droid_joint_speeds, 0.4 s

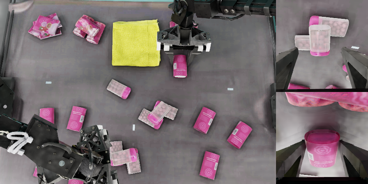R joints -35 29 9 21 68 45, 160 -117 17, -40 -1 -92, -1 -100 2, 41. L joints -24 10 17 12 52 135, -141 76 81, 8 -23 -97, 97 26 1, 56. Camera -169 6 806, 28 1 -96, 2 -100 0

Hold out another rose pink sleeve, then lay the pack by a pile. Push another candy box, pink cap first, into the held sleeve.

[0.00, -0.09, 0.00, -0.01, 0.06, 0.03, 0.09, -0.01, -0.01, 0.02, 0.01, -0.02, -0.02, 0.10]
